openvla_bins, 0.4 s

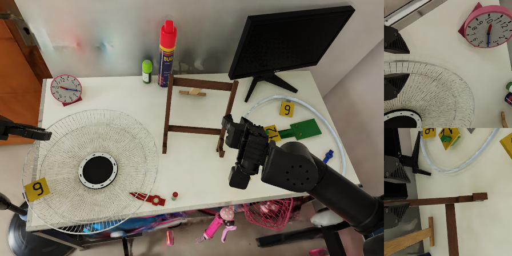R 139 -24 844, 3 -33 94, -98 -20 -4, 33. L -482 19 865, 43 17 89, 84 29 -46, 33. Camera 893, 14 -46 -87

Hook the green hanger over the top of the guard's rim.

150 131 146 108 153 177 76 130 129 133 128 128 128 80
